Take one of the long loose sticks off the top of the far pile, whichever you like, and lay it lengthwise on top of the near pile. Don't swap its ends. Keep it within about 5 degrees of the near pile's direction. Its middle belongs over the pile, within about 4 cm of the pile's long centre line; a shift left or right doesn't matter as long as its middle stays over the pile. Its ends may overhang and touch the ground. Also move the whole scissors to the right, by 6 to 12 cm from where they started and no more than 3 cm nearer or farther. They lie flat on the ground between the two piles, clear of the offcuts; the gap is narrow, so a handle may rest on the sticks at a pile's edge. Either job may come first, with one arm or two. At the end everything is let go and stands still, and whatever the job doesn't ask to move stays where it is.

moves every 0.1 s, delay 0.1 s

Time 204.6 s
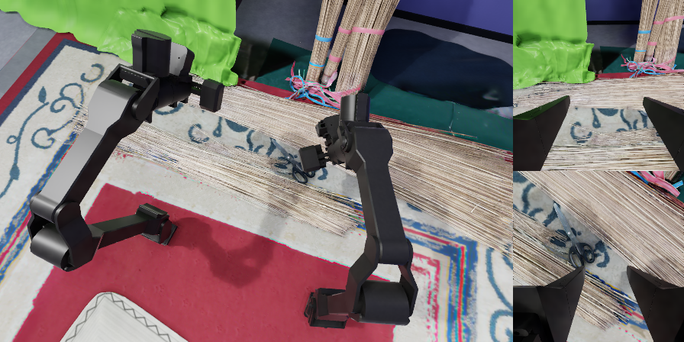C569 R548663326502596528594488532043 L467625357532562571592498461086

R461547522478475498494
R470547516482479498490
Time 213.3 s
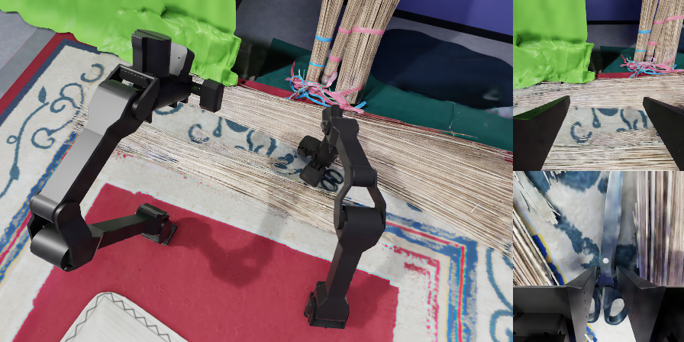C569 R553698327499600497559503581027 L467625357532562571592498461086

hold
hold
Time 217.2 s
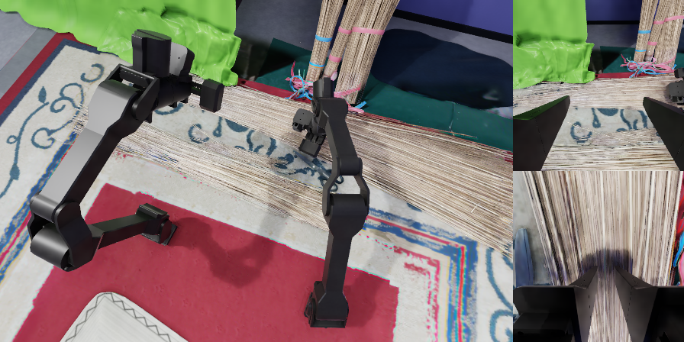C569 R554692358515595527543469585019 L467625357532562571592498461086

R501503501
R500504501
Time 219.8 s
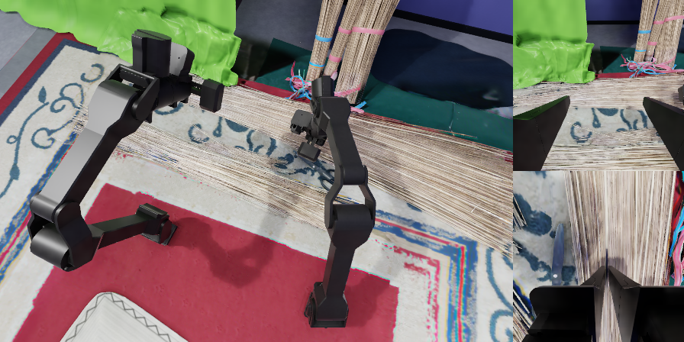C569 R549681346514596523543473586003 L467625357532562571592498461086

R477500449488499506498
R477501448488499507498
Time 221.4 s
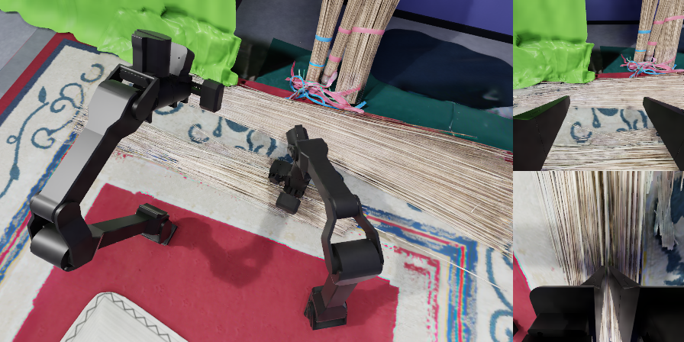C569 R531692305498600491543509590003 L467625357532562571592498461086

hold
hold
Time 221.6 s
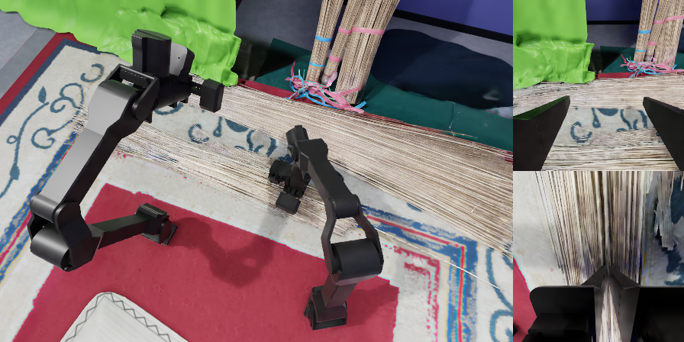C569 R531693305498600491543509590003 L467625357532562571592498461086

hold
R500501499500500500514
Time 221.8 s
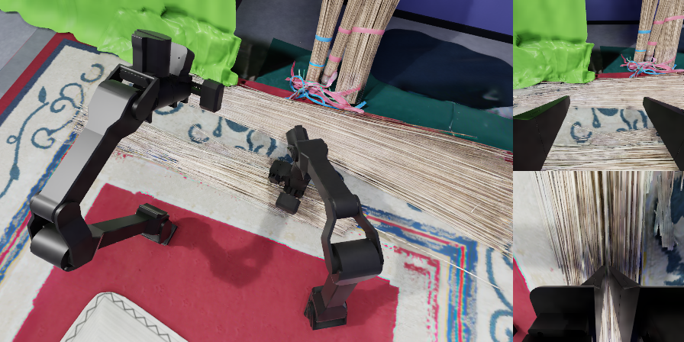C569 R531693305498600491543509590002 L467625357532562571592498461086

R500501499500500500509
R500501499500500500508
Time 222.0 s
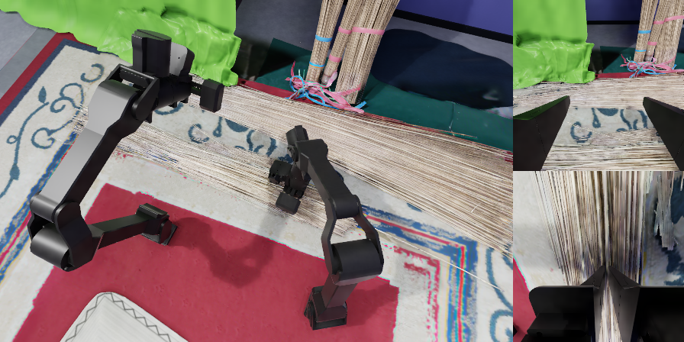C569 R531693305498600491543509590016 L467625357532562571592498461086

R500500500500500500495
hold
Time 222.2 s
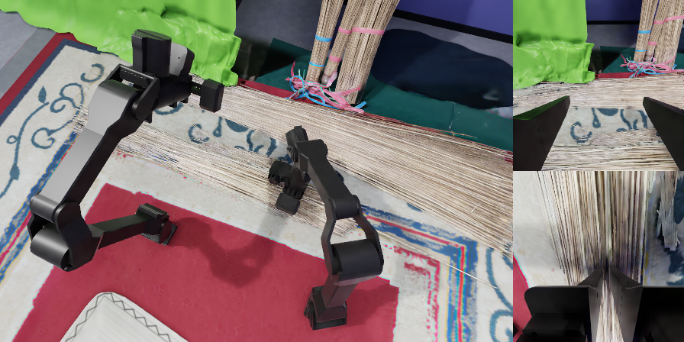C569 R531693305497600491543509590011 L467625357532562571592498461086

hold
hold
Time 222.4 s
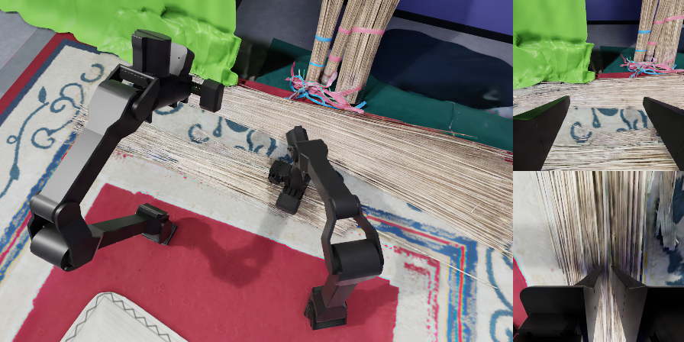C569 R531693305497600491543509590011 L467625357532562571592498461086

hold
R500492500
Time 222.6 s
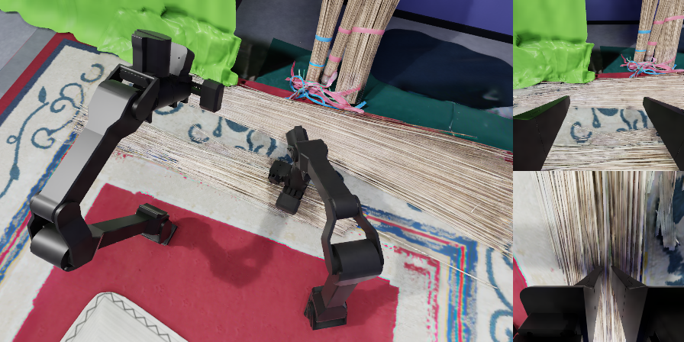C569 R531693305497600491543509590011 L467625357532562571592498461086

R500484500
R501476502502500500512
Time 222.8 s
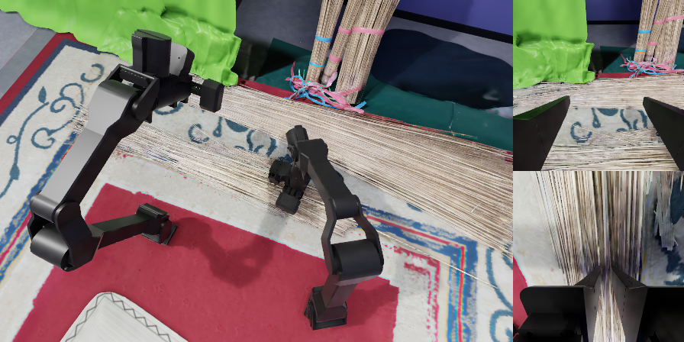C569 R531689305498600491543510590015 L467625357532562571592498461086

R501471502504500499512
R500469501505500498520
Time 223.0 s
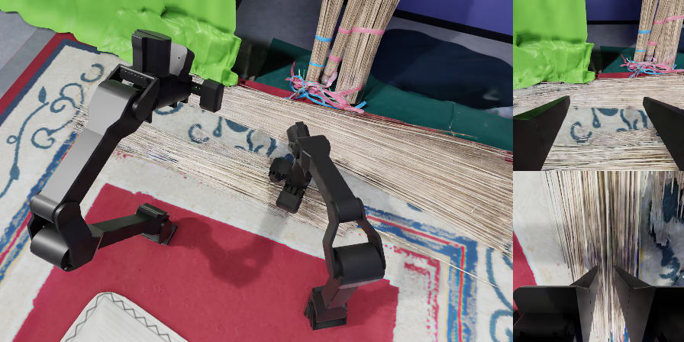C569 R531685305498600492543508590025 L467625357532562571592498461086

R500469501506500497513
R501469501506500497521
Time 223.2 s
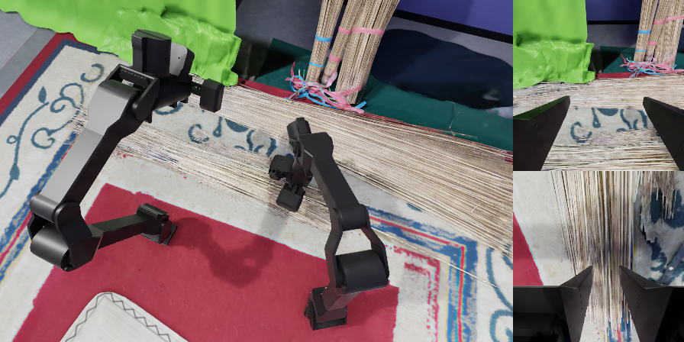C569 R531679305500600496543504590040 L467625357532562571592498461086

R501469501506500497512
R500474501504500498514
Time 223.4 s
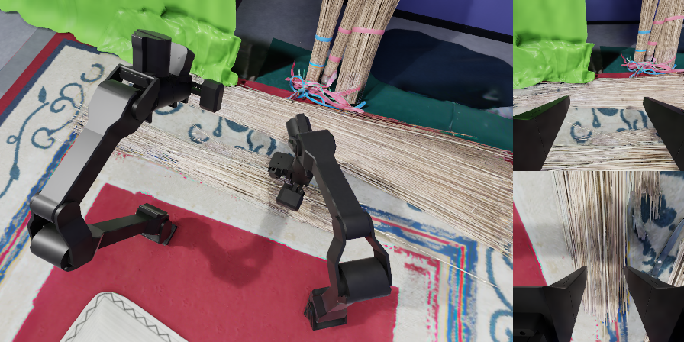C569 R531673306502600500542499591054 L467625357532562571592498461086

R500480501504500499506
R500489501503500499505
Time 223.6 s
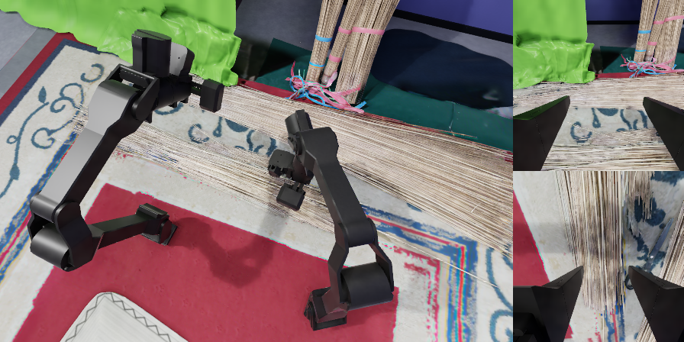C569 R531669306503600502542497591061 L467625357532562571592498461086

R501496500
hold
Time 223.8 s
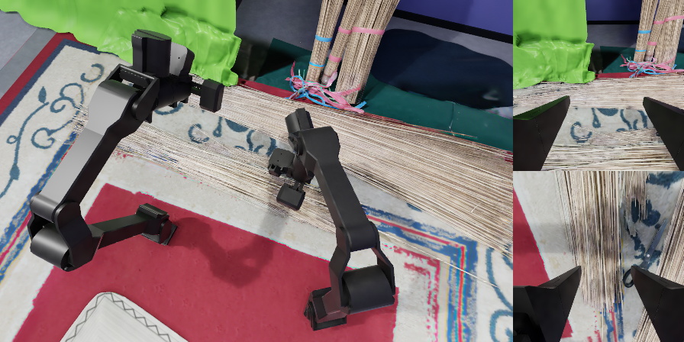C569 R531668306504600503542496591060 L467625357532562571592498461086

hold
hold
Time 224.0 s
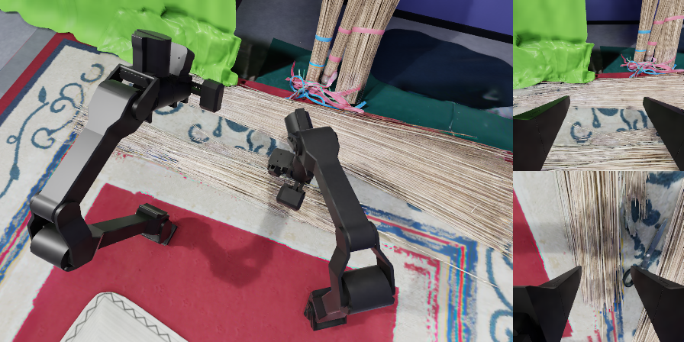C569 R531668306504600503542496591060 L467625357532562571592498461086

hold
hold
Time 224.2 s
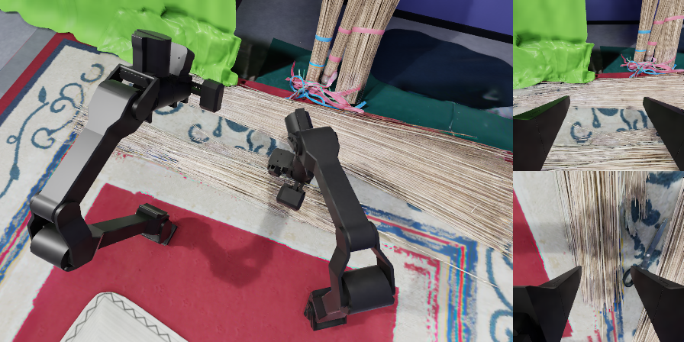C569 R531668306504600503542496591060 L467625357532562571592498461086

hold
hold
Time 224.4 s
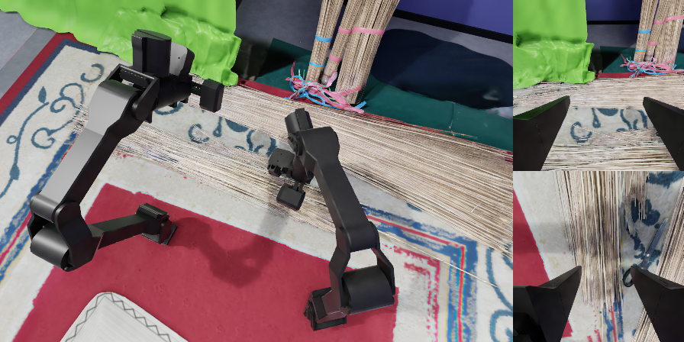C569 R531668306504600503542496591060 L467625357532562571592498461086

hold
hold
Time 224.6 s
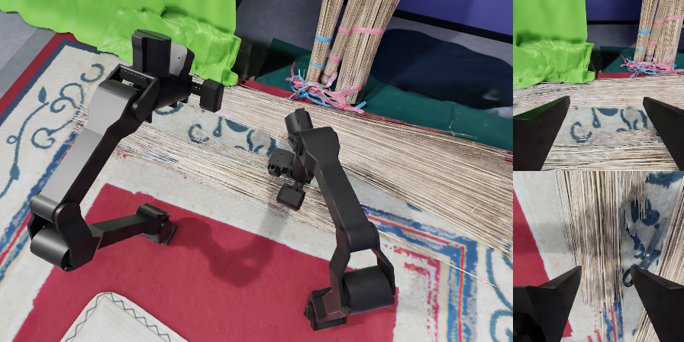C569 R531668306504600503542495591060 L467625357532562571592498461086

hold
hold
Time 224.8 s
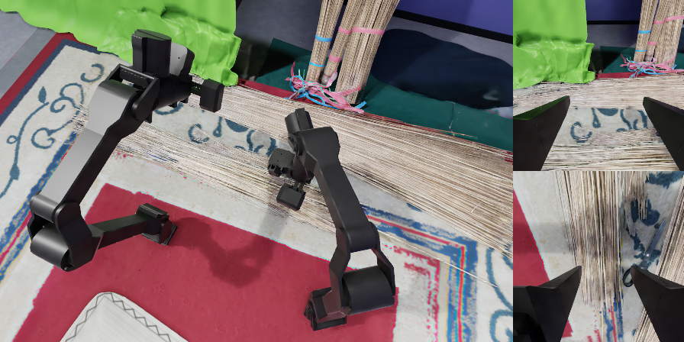C569 R531668306504600503542495591060 L467625357532562571592498461086

hold
hold
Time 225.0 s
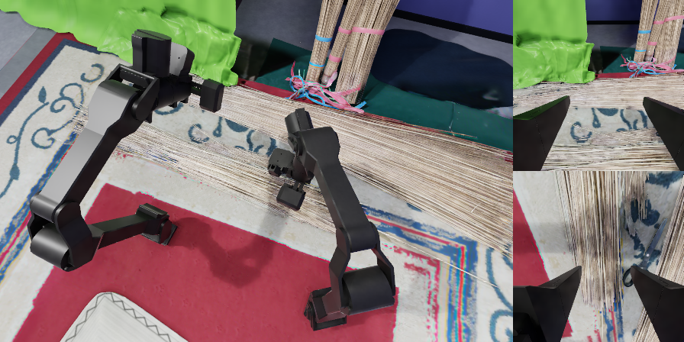C569 R531668306504600503542495591060 L467625357532562571592498461086

done
